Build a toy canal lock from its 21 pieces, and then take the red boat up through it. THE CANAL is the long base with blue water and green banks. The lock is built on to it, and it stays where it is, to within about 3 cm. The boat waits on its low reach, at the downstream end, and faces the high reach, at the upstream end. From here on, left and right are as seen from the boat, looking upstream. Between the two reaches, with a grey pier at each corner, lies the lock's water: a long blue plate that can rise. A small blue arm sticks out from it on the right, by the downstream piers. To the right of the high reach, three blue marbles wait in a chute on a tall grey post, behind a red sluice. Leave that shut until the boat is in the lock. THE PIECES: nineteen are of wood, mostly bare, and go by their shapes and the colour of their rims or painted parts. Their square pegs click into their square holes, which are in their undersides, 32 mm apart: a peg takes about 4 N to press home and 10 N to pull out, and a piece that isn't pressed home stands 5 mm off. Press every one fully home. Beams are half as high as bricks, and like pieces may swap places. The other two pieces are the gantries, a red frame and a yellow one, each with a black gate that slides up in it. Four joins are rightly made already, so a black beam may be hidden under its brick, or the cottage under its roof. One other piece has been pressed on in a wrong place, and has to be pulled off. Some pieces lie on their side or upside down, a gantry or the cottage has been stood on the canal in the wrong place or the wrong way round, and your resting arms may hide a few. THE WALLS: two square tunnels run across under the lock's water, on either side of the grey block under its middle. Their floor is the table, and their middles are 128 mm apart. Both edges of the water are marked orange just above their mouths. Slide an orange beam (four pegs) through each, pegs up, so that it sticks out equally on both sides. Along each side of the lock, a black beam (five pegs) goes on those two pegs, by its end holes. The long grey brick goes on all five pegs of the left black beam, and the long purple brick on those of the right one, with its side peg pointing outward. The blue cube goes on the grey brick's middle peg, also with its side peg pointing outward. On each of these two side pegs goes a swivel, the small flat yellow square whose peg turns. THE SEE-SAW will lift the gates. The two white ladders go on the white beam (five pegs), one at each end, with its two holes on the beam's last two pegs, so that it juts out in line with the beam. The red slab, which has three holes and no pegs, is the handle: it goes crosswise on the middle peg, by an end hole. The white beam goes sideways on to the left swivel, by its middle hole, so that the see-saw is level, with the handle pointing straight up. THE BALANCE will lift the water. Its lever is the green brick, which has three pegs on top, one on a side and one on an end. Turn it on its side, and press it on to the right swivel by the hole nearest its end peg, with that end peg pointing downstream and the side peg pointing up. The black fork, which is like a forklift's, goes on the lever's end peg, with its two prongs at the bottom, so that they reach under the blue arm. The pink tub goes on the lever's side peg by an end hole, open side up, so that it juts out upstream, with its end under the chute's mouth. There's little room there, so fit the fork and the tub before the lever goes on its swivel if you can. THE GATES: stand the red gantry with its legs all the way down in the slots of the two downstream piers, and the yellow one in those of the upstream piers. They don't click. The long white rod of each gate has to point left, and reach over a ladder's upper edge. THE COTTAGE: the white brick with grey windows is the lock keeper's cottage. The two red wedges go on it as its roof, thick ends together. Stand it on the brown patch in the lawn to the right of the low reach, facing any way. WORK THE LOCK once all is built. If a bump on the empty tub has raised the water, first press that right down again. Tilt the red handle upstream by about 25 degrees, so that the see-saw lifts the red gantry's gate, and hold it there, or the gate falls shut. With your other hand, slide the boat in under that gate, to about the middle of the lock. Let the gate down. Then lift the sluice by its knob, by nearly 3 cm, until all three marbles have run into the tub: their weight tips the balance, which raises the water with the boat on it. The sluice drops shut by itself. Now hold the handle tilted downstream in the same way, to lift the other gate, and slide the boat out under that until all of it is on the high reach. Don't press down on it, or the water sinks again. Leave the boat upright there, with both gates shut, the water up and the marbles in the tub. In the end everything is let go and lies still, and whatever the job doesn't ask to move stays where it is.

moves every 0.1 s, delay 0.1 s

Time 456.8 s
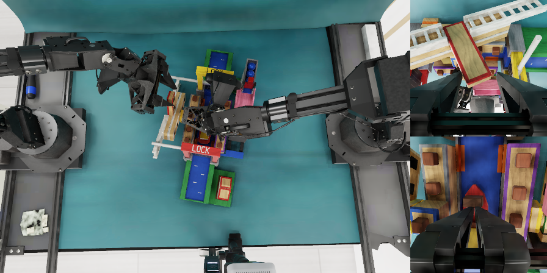C577 R505685304487595529596519481000 L481664315551585490518501598043

R505501507
R504500506
R504500506
R504500505
R503499505
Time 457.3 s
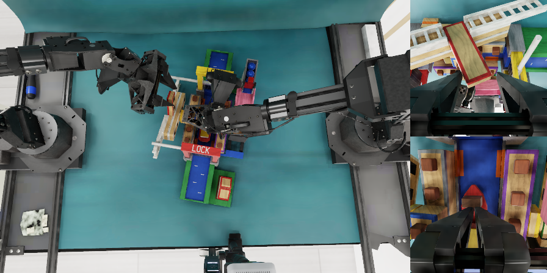C577 R505686305488595529596518481000 L481664315551585490518501598043

R502499504
R500498502
R500497501
R499498500
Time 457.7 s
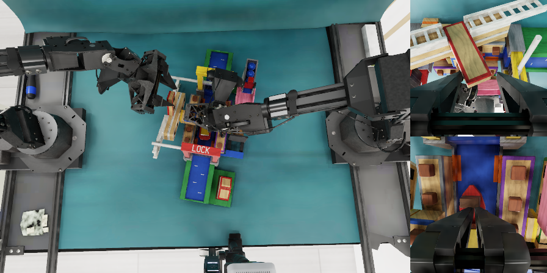C577 R506686306488595529596518481000 L481664315551585490518501598043

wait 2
R500495495
R501491491
R501482488
R501476486
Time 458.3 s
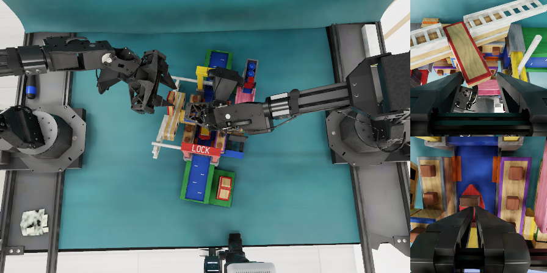C577 R507683306489595530597517481000 L481664315551585490518501598043

R498480488
R497489491
R497496494
R496497494
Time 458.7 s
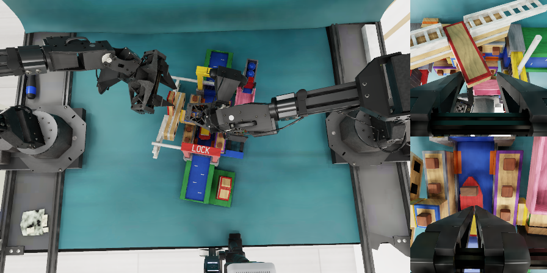C577 R507679304489595530596518480000 L481664315551585490518501598043

R496497495
R496498495
R498498495
R499499496
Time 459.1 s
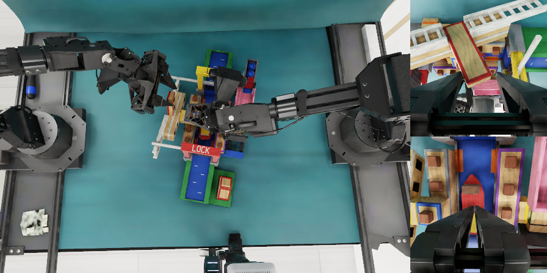C577 R507679303488595529596518481000 L481664315551585490518501598043

hold
hold
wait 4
L499500495
L499499490
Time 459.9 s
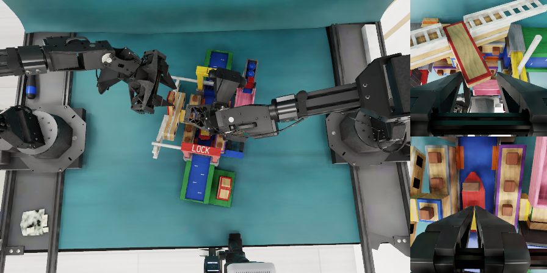C577 R506678302488595529596518481000 L481664315551585490517501598043

L498499485
L497500480
L496502478
L495502477
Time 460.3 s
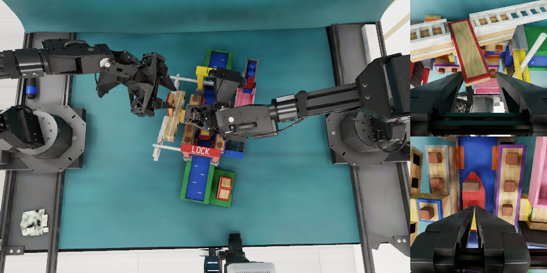C577 R506678302488595529596518481000 L481663312552585491516501599043

L496502482
L496502487
L497502491
L497503492
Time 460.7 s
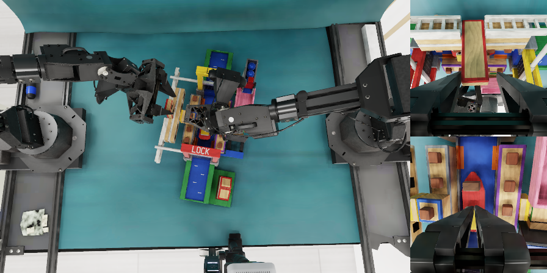C577 R506678302488595529596518481000 L481663309552585491516501599043

L497503493
L497503493
L497502494
L498501496
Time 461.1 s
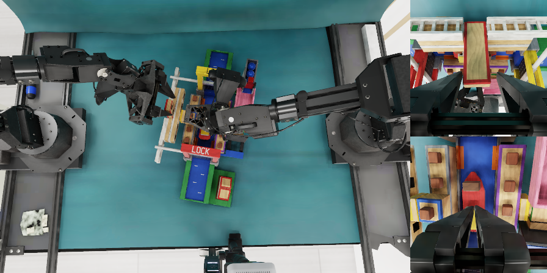C577 R506678302488595529596518481000 L480664308551585490517501598043

L499501498
hold
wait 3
R501489506499501499500
R503480512499503499500
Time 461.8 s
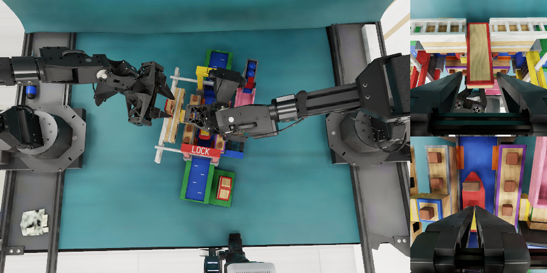C577 R507678302488595529597518481000 L480664307551585490518501598043

R505465517499504498500
R506457521498504498500
R513447524496503496530
R519441525495502496530
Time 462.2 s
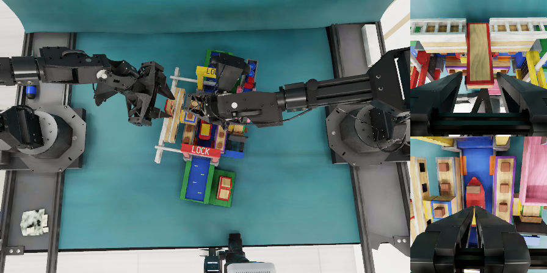C577 R509664307492596527596515478008 L480664307551585490518501598043

R532448531491501494522
R543458535487500493505
R548470534484500494500
R549477529484499496500
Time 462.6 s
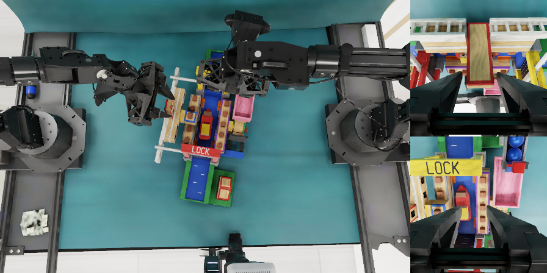C577 R524645319498599511598505478030 L480664307551585490518501598043

R539490518487498497500
R529499510490498497500
R516512503494498498500
R508521501496499498500
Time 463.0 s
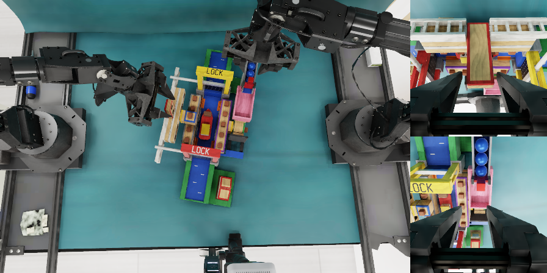C577 R533643322498600502598502481030 L480664307551585490518501598043

R503519501
R502512502
R502509503
R502509503
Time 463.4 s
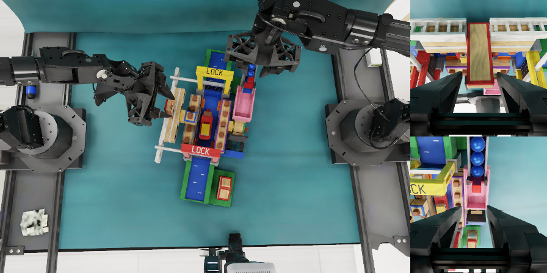C577 R533645322498600501598502481030 L480664307551585490518501598043

R502508503
R502508503
R501507503
R501506501
R500505500
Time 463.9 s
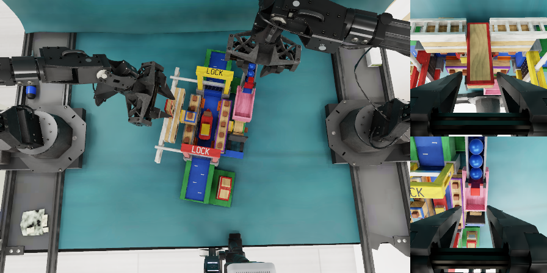C577 R533646323499600500598501481030 L480664307551585490518501598043

R500503500
hold
hold
hold
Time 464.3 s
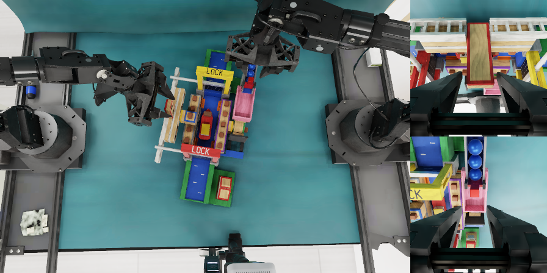C577 R533647322500600500598500481030 L480664307551585490518501598043

hold
R500509501
R500518501
R500524501
R500526501
R500522500
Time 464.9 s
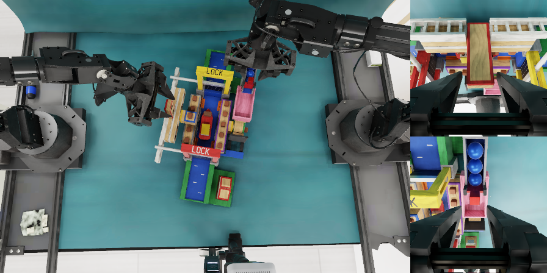C577 R533654323500600500598500481030 L480664307551585490518501598043

R500518500
R500510500
R500505500
hold
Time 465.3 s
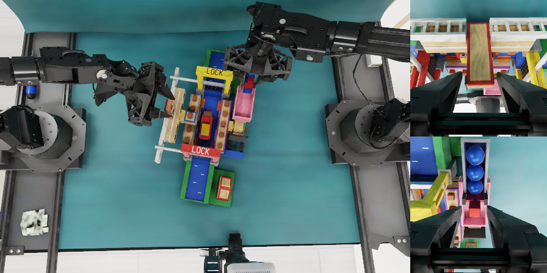C577 R533658323500600500598500481030 L480664307551585490518501598043

hold
hold
hold
R501500500500500500470
R501500500500501500470
